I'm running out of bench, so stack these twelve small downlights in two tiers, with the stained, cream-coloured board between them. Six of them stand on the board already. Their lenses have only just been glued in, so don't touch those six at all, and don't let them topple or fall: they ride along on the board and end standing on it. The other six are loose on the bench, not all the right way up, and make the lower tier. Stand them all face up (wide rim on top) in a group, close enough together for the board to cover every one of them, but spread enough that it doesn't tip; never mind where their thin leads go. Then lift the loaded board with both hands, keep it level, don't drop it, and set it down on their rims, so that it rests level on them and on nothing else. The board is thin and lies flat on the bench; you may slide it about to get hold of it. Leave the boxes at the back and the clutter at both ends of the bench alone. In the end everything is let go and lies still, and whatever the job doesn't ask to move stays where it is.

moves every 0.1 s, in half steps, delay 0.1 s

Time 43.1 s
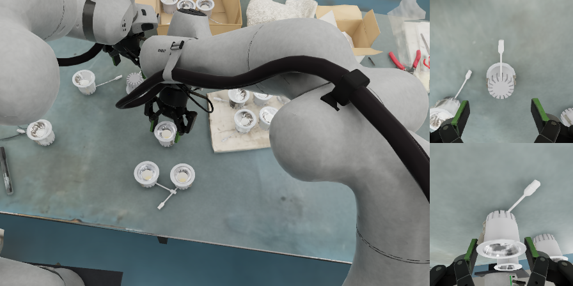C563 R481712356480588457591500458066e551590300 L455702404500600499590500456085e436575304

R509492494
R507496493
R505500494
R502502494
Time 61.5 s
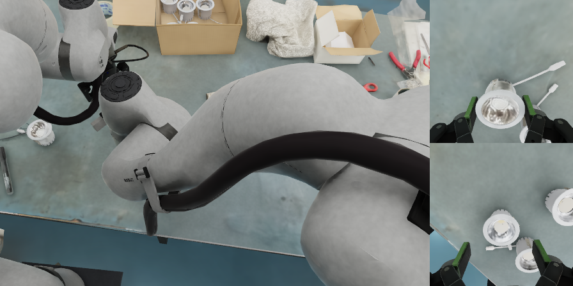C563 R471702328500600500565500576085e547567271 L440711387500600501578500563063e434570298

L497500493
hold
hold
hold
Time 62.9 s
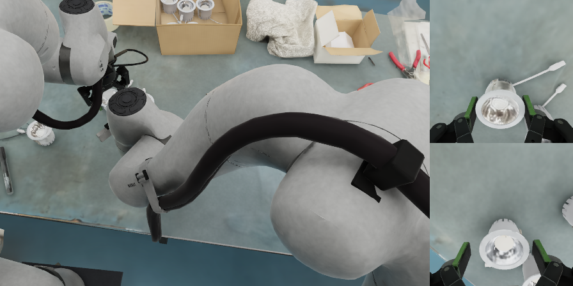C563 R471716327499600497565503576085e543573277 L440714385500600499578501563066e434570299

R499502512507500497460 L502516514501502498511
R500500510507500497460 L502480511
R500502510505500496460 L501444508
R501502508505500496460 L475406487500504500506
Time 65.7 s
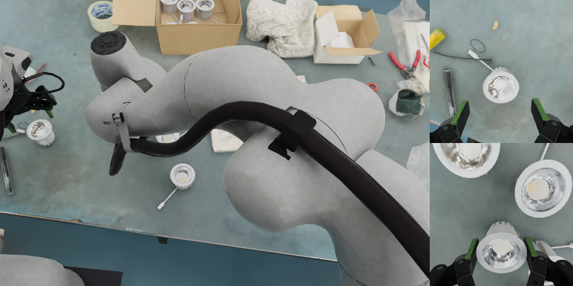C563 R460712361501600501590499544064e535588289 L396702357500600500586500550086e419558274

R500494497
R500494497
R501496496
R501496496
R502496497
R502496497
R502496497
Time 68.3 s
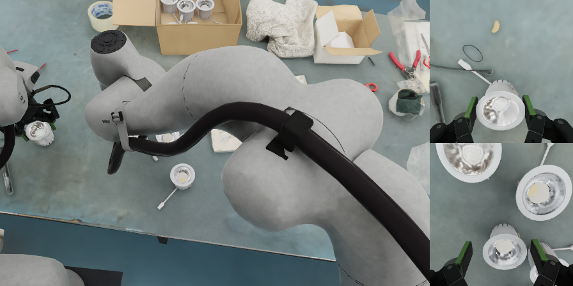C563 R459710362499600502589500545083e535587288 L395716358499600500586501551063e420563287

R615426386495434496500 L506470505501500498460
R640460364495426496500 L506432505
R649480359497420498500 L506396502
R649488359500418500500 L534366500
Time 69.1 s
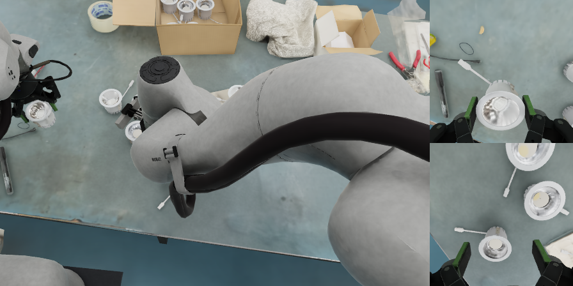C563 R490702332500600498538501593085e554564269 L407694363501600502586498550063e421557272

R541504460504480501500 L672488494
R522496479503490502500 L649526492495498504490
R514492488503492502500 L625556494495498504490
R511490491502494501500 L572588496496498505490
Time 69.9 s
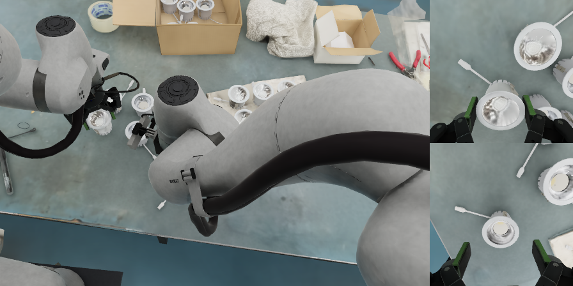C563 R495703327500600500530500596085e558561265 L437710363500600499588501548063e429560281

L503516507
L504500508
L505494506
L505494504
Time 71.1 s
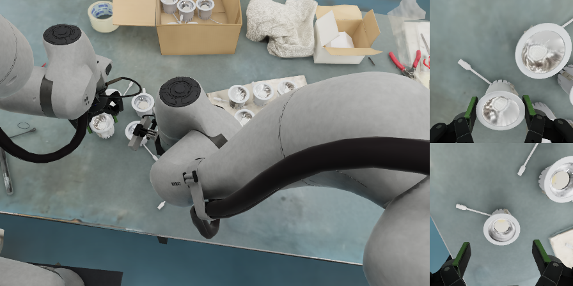C563 R495702327500600500529500596085e558561264 L437712364500600500587501550063e430562285

L498496499
hold
hold
L501500496
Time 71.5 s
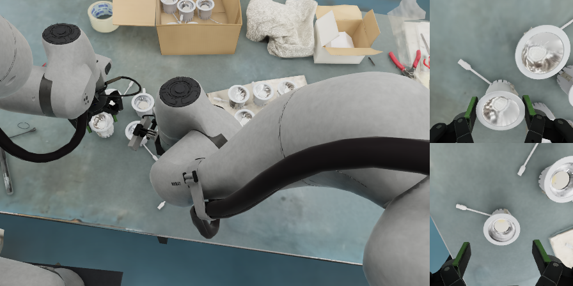C563 R495702327500600500529500596085e558561264 L437712364500600500586500550063e430562285

L499500494
L499500494
R496520502 L498510496
R495538504 L498520496
R495558504 L498528499
R496572505 L498534503
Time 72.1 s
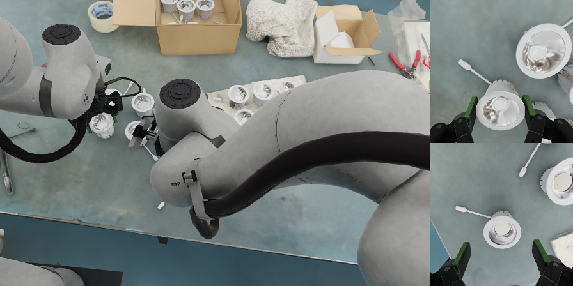C563 R494705326499600499529501596085e557562266 L437712363500600500586501550063e430562285

R499568509 L498532506
R499560509 L498528506
R499538509 L500522507501500498517
R497520508 L499518509501500498517
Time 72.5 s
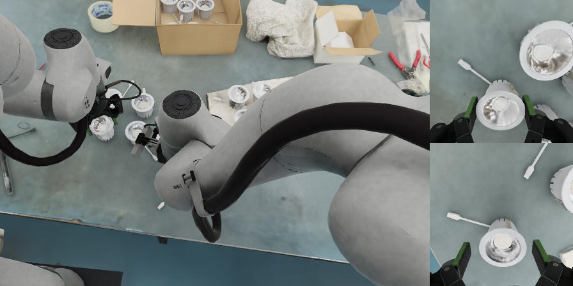C563 R494715327499600498529502596085e554566273 L437714363500600499586501551063e430563287

R498506506505502496460 L499516509501502498517
R498500506505502496460 L500516507500502500511
R500498503505502496460 L498482506
R502500504505502496460 L498444506
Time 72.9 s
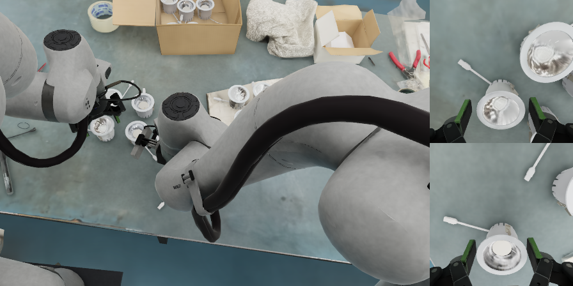C563 R494716327499600499529502596065e553567274 L437715363500600500586500551080e430562286

R503500502502500497460 L479394488500516500506
R502502501501500498460 L459354465500530500506
R503484502501500498460 L423350429499552502500
R504464501 L395364397500568503500
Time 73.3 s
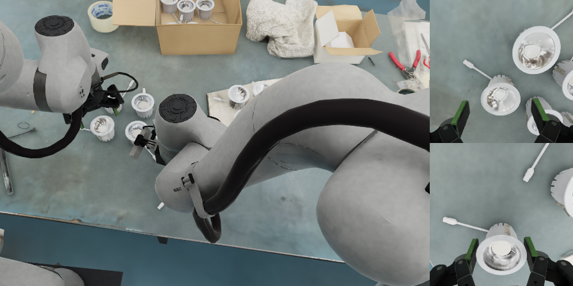C563 R494716327500600500529500596064e553567274 L435704364501600500590499543086e428560279

R504424501 L378388372500578503500
R506386499 L376406361500582503500
R503366512498522499490 L381414360500584503500
R501358526497540500490 L385416362500586503500
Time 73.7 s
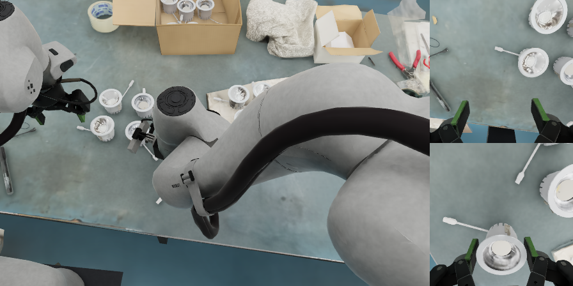C563 R493709330500600502531499595064e555565270 L418689350501600500600499506086e421555254

R501394543496558499490 L390418369500584503500
R500432552494570501490 L395420375502580501500
R498470558493578500490 L416434397502564501500
R494492560490580500490 L437448417503550502500
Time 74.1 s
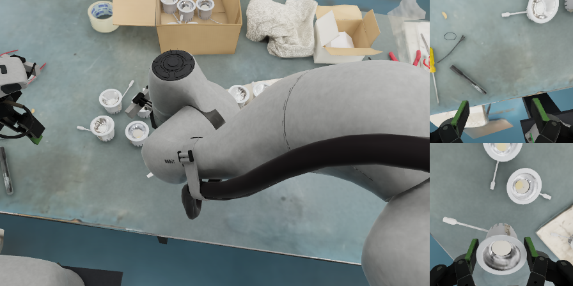C563 R492693338500600504557497582064e558561264 L401678334501600499594498466086e417558231

R488502565490582500490 L462470443502530504500
R482506569490582500490 L479486460499518504500
R481504570492580501490 L487496473496508505500
R478504571492580501490 L486500478495504506500
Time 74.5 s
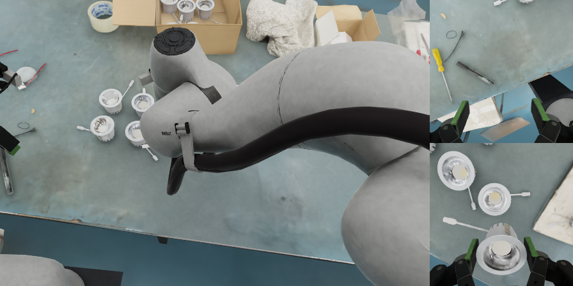C563 R492692351499600504589499546064e556564271 L397673328503600502587499451086e416562218

R480502569493580500490 L485500479495502506500
R478500568490580500490 L484498481495502506500
R477500570490580500490 L487498483
R477500570490582500490 L491496489
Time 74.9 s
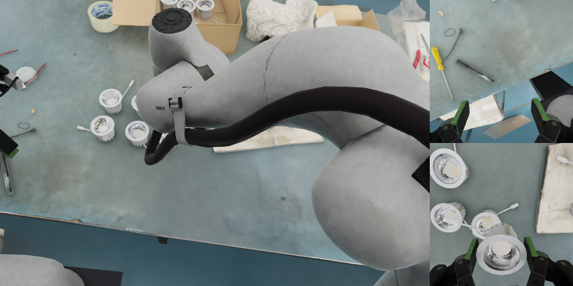C563 R490693361500600504599500511064e553568277 L396673327501600500586499449086e416563217

R475502568492582501490 L495498494
R474504567490582503490 L498498496
R472528566490580503490
R473550564490578503490
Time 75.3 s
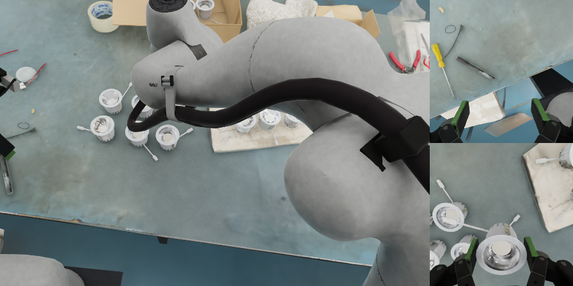C563 R489693375501600504593501464064e548575284 L395672326500600500586500449086e416563216

R476582544490554503490
R479604522490532503490
R483594507490516503490
R482574502492508504490 Le488502499
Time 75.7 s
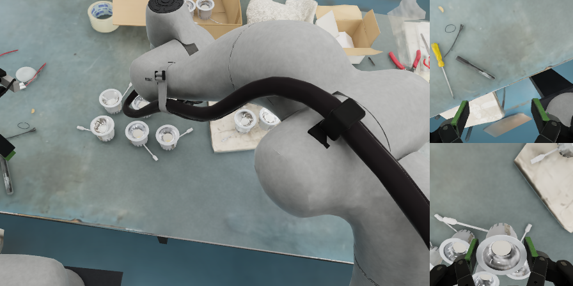C563 R488706380503600502583499444064e544583290 L395672325500600500586500450086e416563216

R483540503494504505490 Le488502499
R483514503495504506490
R484498501495502506490 L506500505
R487494498495502506490 L506498505
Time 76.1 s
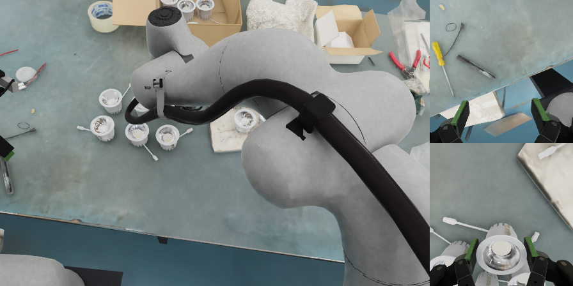C563 R487712381503600502582499443064e542587293 L395673325500600500587500450086e415564216

R488494496495502506490 L505498504
R489498495495502506490
R492498494
R495498494
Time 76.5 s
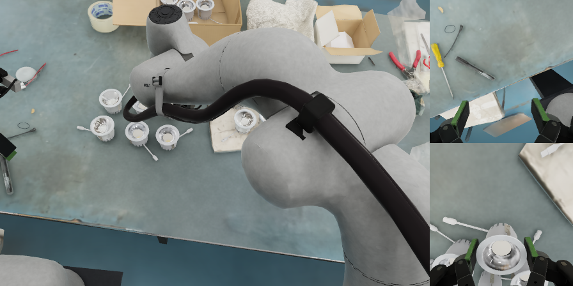C563 R486711381501600501581500442064e542587293 L395673326500600500586500450086e415564216

R498500496
hold
hold
hold
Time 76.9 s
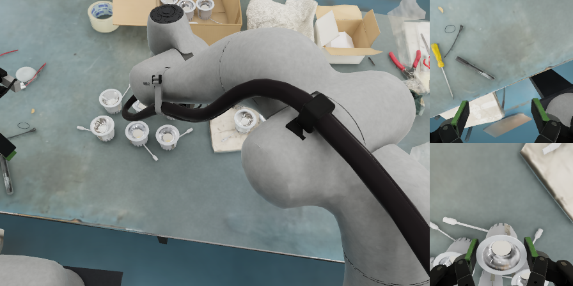C563 R486711381500600500582500442064e542587293 L395673326500600500586500450086e415564215

hold
R500506500
R502514501
R500522503
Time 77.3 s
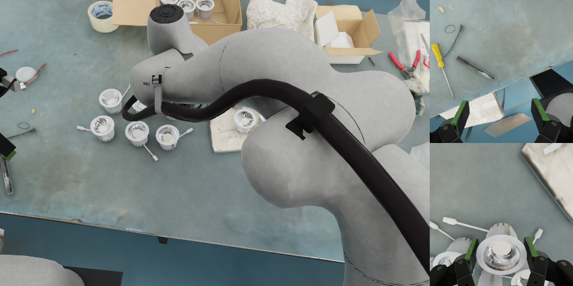C563 R486712380500600500582500442064e542587293 L395673326500600500586500450086e415564215

R501528506
R499528509
R497528510
R496520512
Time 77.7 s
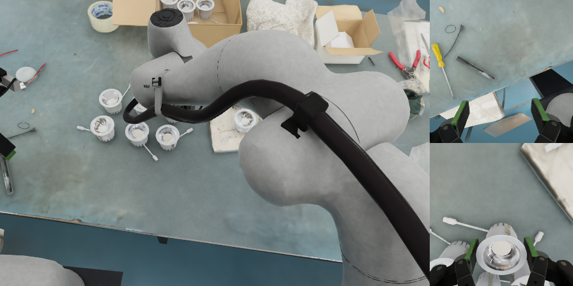C563 R486715380501600499582499443064e541589294 L395672326500600500586500450086e415564215

R496514512
R496510512503500502515
R497510510503500502515
R499510509502500501515
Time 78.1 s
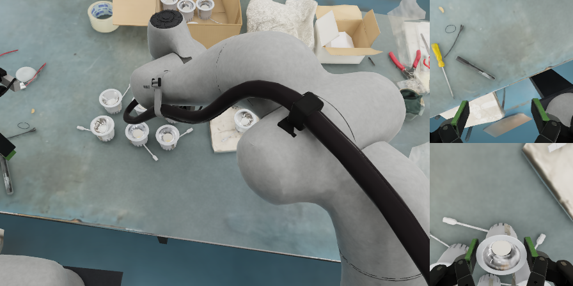C563 R486716380501600499582499443070e541590295 L395672326500600500586500450086e415564215

R499510509503500502509
R499476509
R498442506
R506392505502496501500
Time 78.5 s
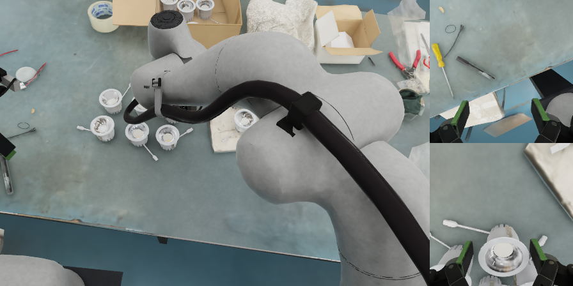C563 R486715382500600500582500443079e541589295 L395672326500600500586500450086e415564215

R517350500500490500500
R561354505494468501506
R597376509493448503506 Le490502497
R625424514492434504500 L513504509500504500500e486498509
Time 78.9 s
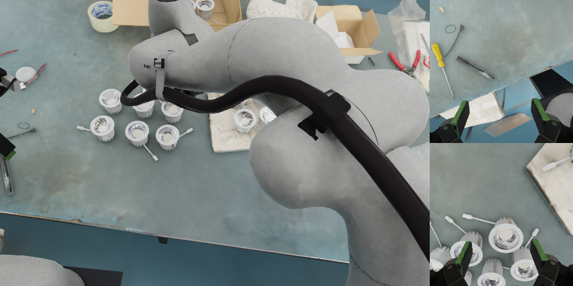C563 R489696387498600501589502454085e546583292 L395672326500600500586500450086e414564216

R639464512490426503500 L529506518498506499500
R639490509490422503500 L562510537497512498500
R631496506490420503500 L588514556497516498500
R625494504491420506500 L620520577496520495500
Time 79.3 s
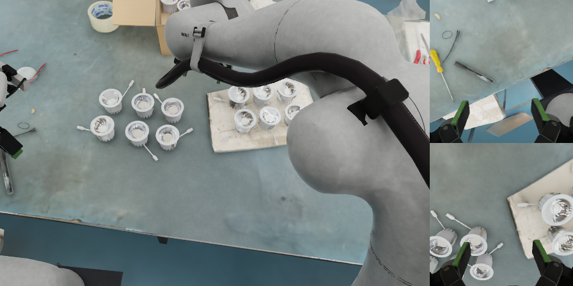C563 R511693394496600498600504492085e556580294 L402673329500600499583499444086e412562220

R621490506491420506500 L642524590495524494500
R622488509491420506500 L652530600495526494500
R621486513491418506500 L654532604492526494500
R619484519494418505500 L653534606492526494500
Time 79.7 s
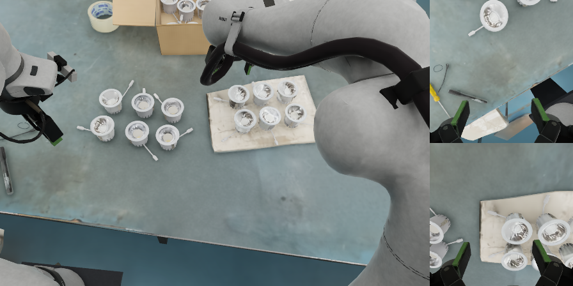C563 R531693398495600493594507533085e565580296 L424675340502600496574496433086e411558236

R617486526494418505500 L650536606492528494500
R619492529492418504500 L649536608494530495500
R621496533493418503500 L650536611494530495500
R622500539493418503500 L651536612493530493500
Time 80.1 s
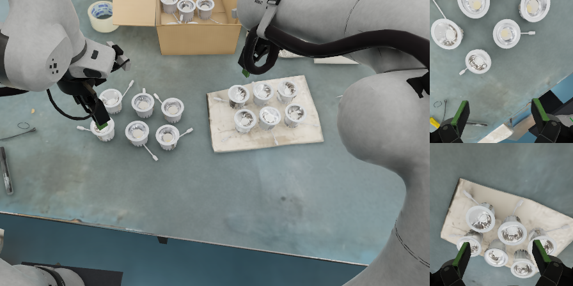C563 R550690402494599488572512568085e573582299 L447678354502600492563493423086e420556257

R624500540494418501500 L651538612493530493500
R623498542494418501500 L652538610493530493500
R622498543493418503500 L652538607490532493500
R622496543493418503500 L653536606489532492500
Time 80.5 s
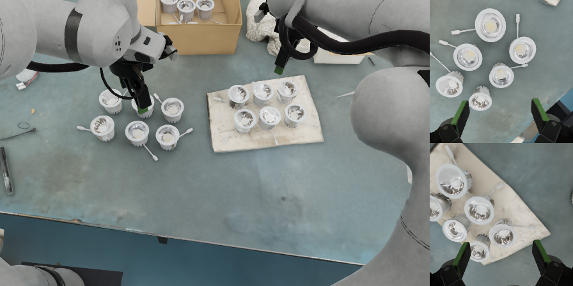C563 R569690407497599485537515592085e580587303 L470682368502599490550490414086e435559275

R622498546493420503500 L655534607490532490500
R619520547493420503500 L655534607490530490500
R615544546493422503500 L656536608490530490500
R573594536494442501500 L649558601490528490500
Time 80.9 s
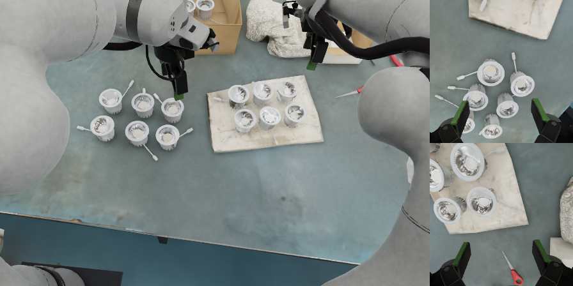C563 R586691412500598483501517598085e586594308 L489685380502599487538487408086e447568289

R534636525496462499500 L643582596490526490500
R499642514497480498500 L609624574491518491500
R482632514501488496500 L581656556493512490500
R482598514504494495500 L552656537494506491500
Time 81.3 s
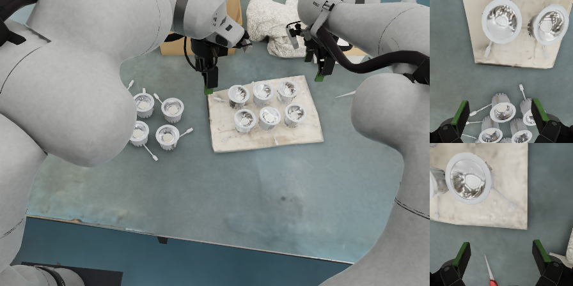C563 R592713414501598479481521596085e589607313 L510700391500599483526483405086e460584303

R485570514505496494500 L538642530495502489500
R494534515505498494500 L530606527498500489500
R499512514503498492500 L527578524499500487500
R504498515503498492500 L521544522499498487500
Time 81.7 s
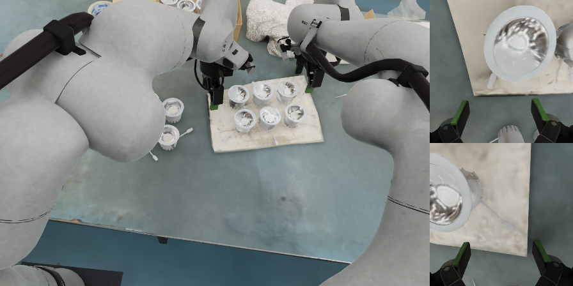C563 R589722414500598479480520596085e588612315 L513719392498598481524482405086e465597310

R504496515503498492500 L516520519501498486500
R502496511503498492500 L512506518501498486500
R501498508503498492500 L509500514499498487500
R501500506502500494500 L508500513499498487500
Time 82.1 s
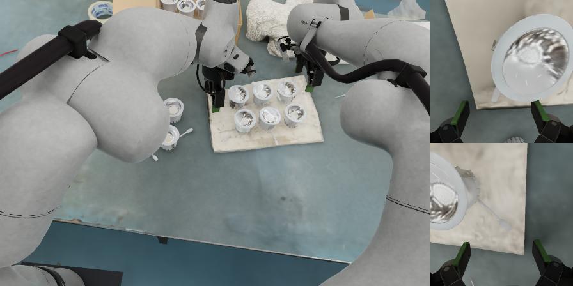C563 R590722415502598480479520596085e588613316 L514722393499598482524483404086e466600312

R501500506 L506502509499498487500
R502500504 L504504508500498490500
L502504504499498494500
L501504498
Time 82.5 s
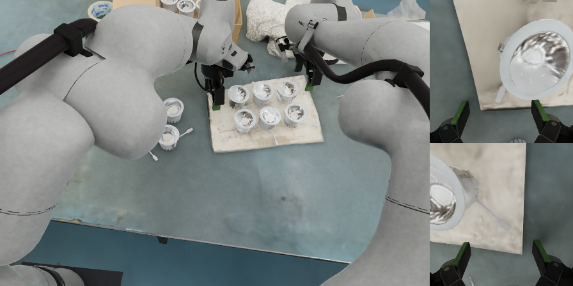C563 R590721415503598481480520596085e588613316 L515722395504598481524481405086e465600313

L502502497
hold
hold
hold
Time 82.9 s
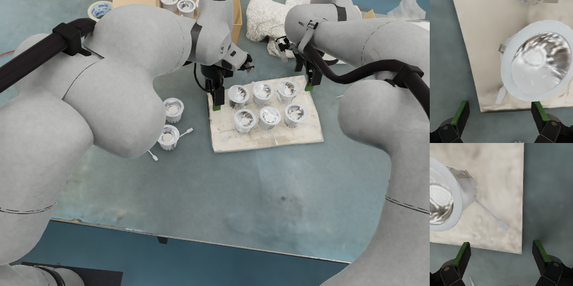C563 R590722416504598481480519596085e588613316 L515722395504598481524481405086e464600313

hold
R500510500 L498506499
R500520500 L498514499
R500518500 L498514496
R501512498 L498512496
R502504497 L499506494
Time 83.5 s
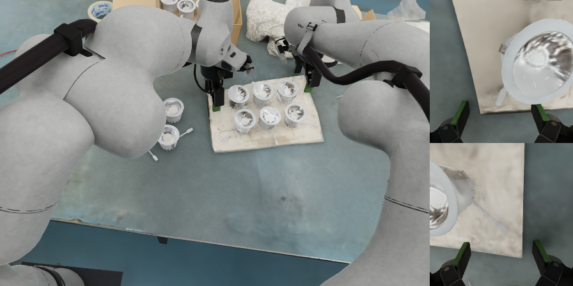C563 R590724415503598481480519596085e588614316 L515723394504598481524481405086e465601313

R502502494 L501502491
R504502488 L501502486
R504502481 L502502480
R504500474 L503502475
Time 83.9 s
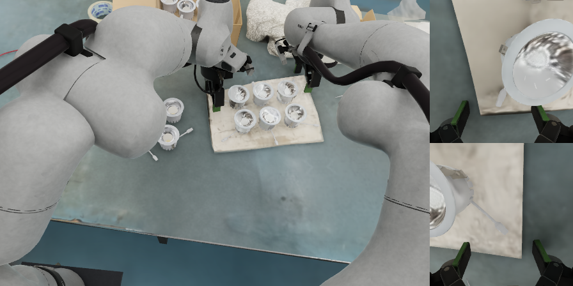C563 R590724416503598481480519596085e588614316 L516723395504598481524481405086e465601313

R506500465 L502502470500502500500
R509500457498502499500 L501502468
R511500451497504498500 L501502468499506502500
R513500445496506499500 L499502470497508500500
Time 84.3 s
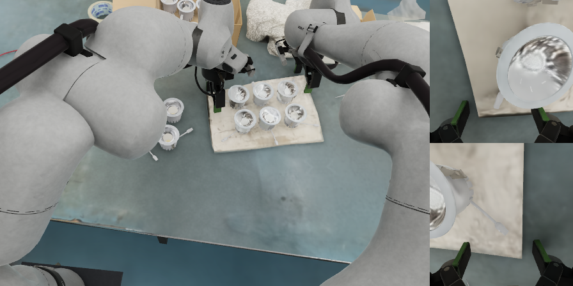C563 R590724415503599483481517597085e588612315 L516724394505598482523482404086e465600313

R513500441496508499500 L498502469497508500500
R513500438496508499500 L497502470499508502500
R513500438496508499500 L497502470499508502500
R511500437494508501500 L498502469498508503500
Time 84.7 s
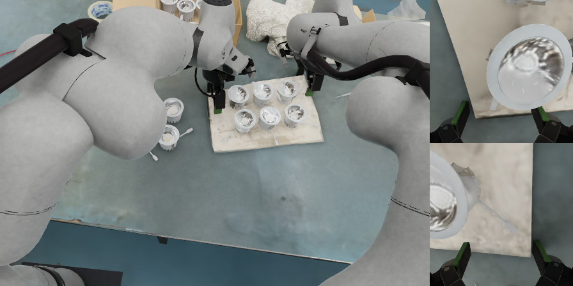C563 R591724412503599484485517597085e589608314 L517723393505598482520481404086e465600312

R511500434493508500500 L497502470498510503500
R512500429492508501500 L495502469498510503500
R510502428492508501500 L495502469498510503500
R509502425492508501500 L493504468499510504500
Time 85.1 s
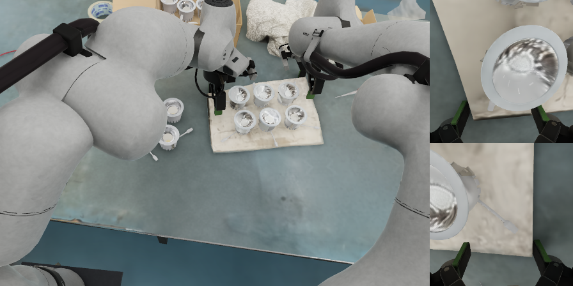C563 R592724410503599484487516598085e590605313 L518723392505598482517481403086e465599312

R508502424492508501500 L493504468499510504500
R507502421490508503500 L493504468499510504500
R506502420490508503500 L493504468499510504500
R504502419490510503500 L493504465498512506500
